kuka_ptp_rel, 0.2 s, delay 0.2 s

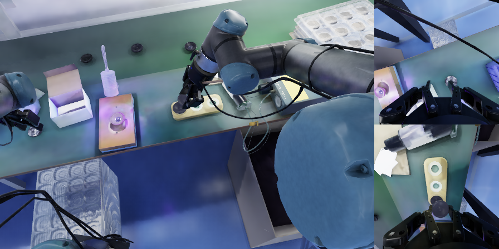R joints 109 -63 97 -127 -66 -88, 516 128 83, -10 40 -91, -95 -30 -3, 49. L joints 119 -83 123 -132 -100 26, 363 601 77, 11 -13 -99, -3 99 -14, 56. Camera 40 29 751, 49 10 -86, 13 -99 -4

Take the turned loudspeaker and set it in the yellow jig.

R: PTP_REL {A1 -0.04, A2 0.45, A3 -0.81, A4 0.94, A5 -0.96, A6 -0.39}
R: GRIP(9.4)
L: PTP_REL {A1 -0.11, A2 0.51, A3 0.06, A4 -1.06, A5 1.03, A6 -0.30}
